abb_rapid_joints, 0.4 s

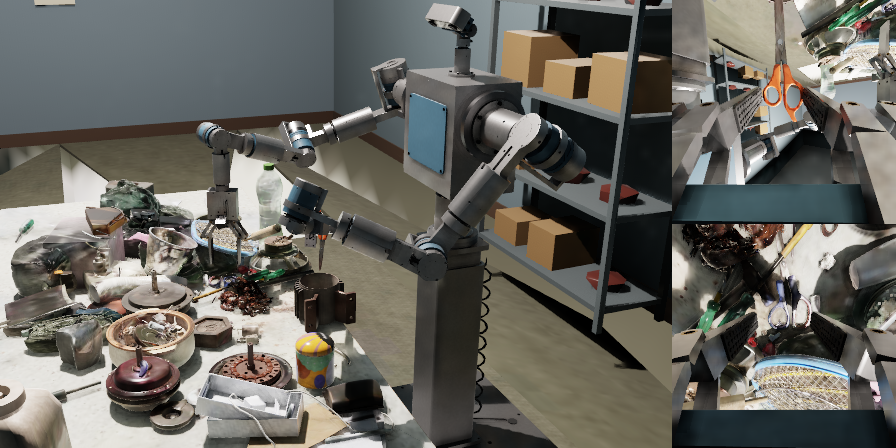R joints 161 -79 -120 -46 34 110 -54, 564 -294 72, 1 -1 -100, 92 -38 1, 69. L joints -125 -99 110 -79 -78 104 -108, 363 -21 251, -47 -81 -35, 86 -51 5, 54. Camera 941 1680 909, -32 -88 -34, -94 34 0
T_ROB_R: MoveAbsJ [160.6,-78.7,-120.0,-45.9,33.5,109.5,-54.3], vmax, fine, tool0;
T_ROB_R: g_MoveTo 68.8;
T_ROB_L: MoveAbsJ [-124.5,-99.3,109.6,-78.6,-77.9,104.1,-107.6], vmax, fine, tool0;
T_ROB_L: g_MoveTo 54.3;

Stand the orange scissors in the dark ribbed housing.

T_ROB_R: g_MoveTo 69.4;
T_ROB_L: MoveAbsJ [-123.5,-98.7,109.5,-76.6,-77.4,103.6,-104.9], vmax, fine, tool0;
T_ROB_L: g_MoveTo 13.4;
